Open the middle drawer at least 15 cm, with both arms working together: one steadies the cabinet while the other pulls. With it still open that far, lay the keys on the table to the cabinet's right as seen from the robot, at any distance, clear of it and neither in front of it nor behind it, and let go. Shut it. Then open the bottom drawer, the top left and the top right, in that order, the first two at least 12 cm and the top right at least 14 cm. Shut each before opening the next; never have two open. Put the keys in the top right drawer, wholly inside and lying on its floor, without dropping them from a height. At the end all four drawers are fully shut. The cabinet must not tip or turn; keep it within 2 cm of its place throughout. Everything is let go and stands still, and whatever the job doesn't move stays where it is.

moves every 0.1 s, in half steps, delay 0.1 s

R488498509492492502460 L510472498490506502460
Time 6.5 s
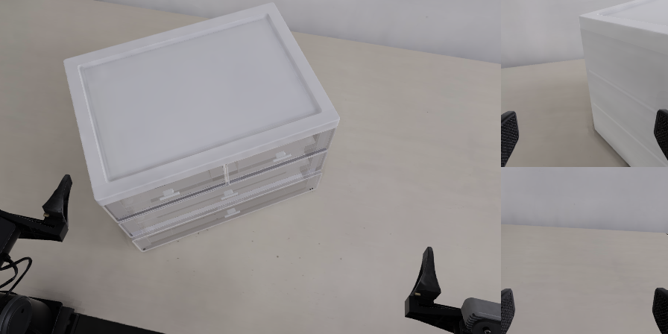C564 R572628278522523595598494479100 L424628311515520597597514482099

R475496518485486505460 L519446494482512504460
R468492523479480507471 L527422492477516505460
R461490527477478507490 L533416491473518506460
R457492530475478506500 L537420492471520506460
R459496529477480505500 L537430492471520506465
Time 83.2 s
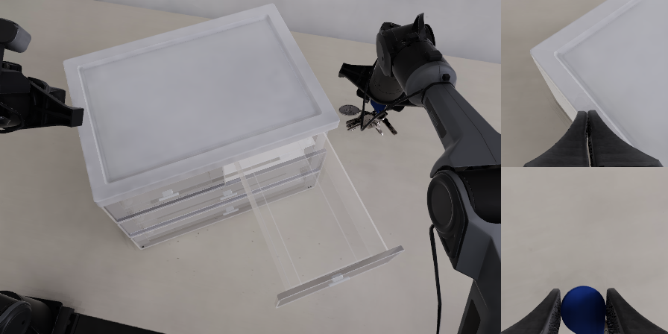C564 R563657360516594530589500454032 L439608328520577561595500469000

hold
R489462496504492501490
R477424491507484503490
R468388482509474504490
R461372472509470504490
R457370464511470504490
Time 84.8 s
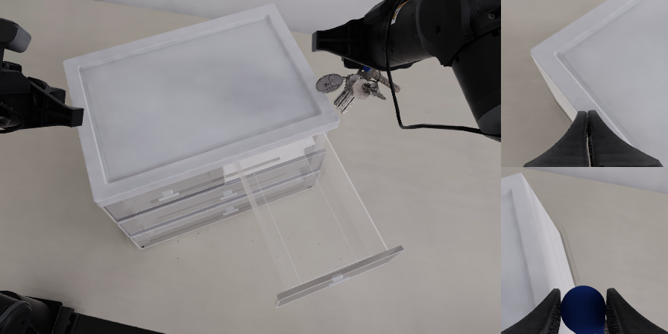C564 R536601340488582556599509509032 L439608328520577561595500469000

R443484445503468493490
R443486443503468493490
R442490439503466493490
R449494444503470493490
R450504439500466492490
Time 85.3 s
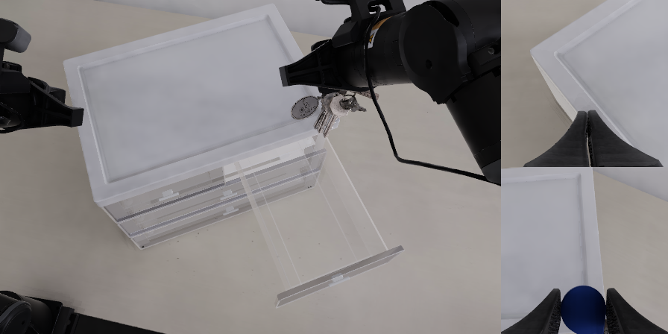C564 R524596329478579556595503532032 L439608328520577561595500469000

R451512435500464490490
R459516443498470490490
R464536446493472487490
R467554450489472486490
R474560455489474486490
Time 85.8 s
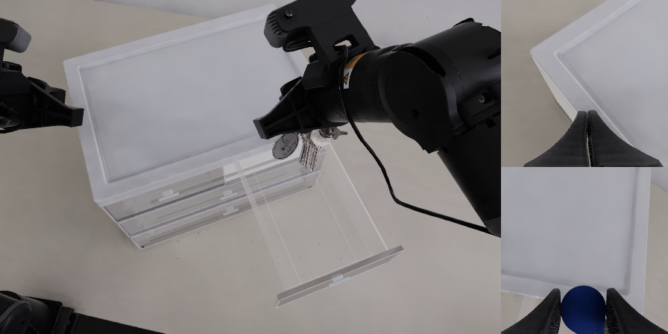C564 R515597318471581551585498552032 L439608328520577561595500469000

R484572465483480485490
R493582475481486486490
R498592480476488485490
R497576488481492488490
R499580488479494488490
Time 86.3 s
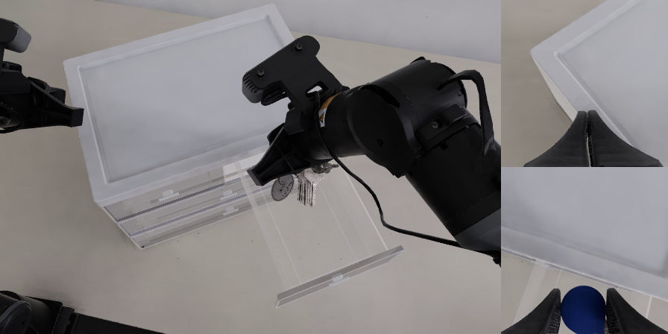C564 R513610311473588539578496563032 L439608328520577561595500469000

R503586487479496488490
R505592487477496489490
R504580489479496490490
R502568491484498491490
R503560493489498494490
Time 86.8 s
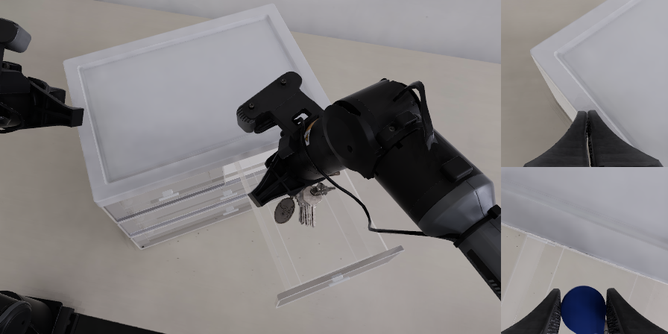C564 R513624308478594527575498566032 L439608328520577561595500469000

R503556493489498494490
R503550493491498496490
R503544493491500496490
R501534496493500497490
R502532498493500497490
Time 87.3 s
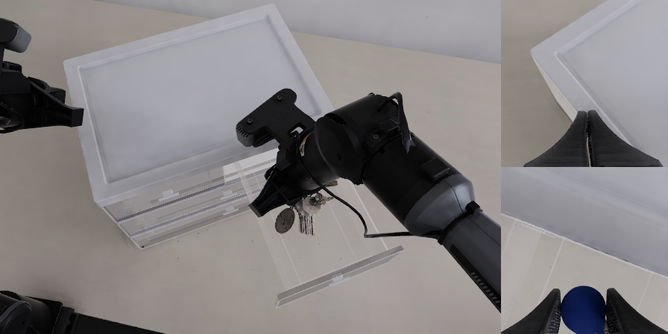C564 R514630307479595524574499567032 L439608328520577561595500469000

R502532498493500497490
R502536498493502497490
R503536495493502497490
R501534496495502497490
R501528496
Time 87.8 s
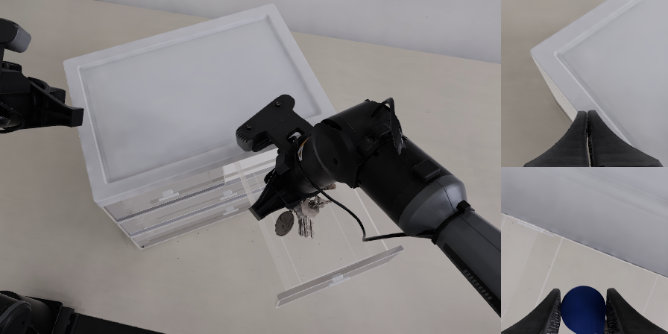C564 R514633307480595523574499567032 L439608328520577561595500469000

R502522498
R503520497493502497490
R503518497493502497490
R503518497493502497490
R503518497493502497490
R503514497
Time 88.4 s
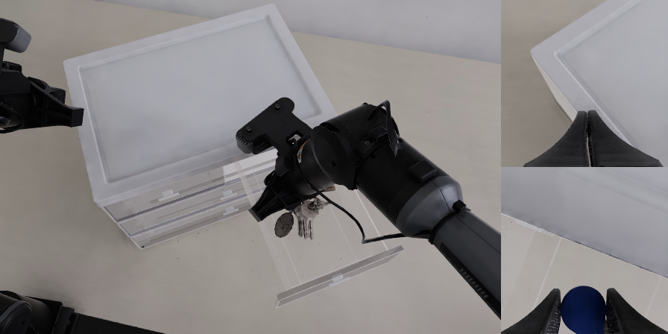C564 R514635307480595523574499567032 L439608328520577561595500469000

R501510496
R501506496
R501504496
hold
hold
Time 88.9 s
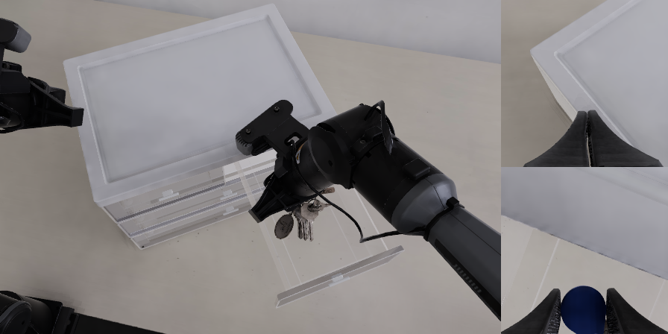C564 R514636307481596521574500567032 L439608328520577561595500469000

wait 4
R500500500500500500514
R500500500500500500512
R500500500500500500510
hold
hold
hold
R503468493505502503500
R508436488508504507500
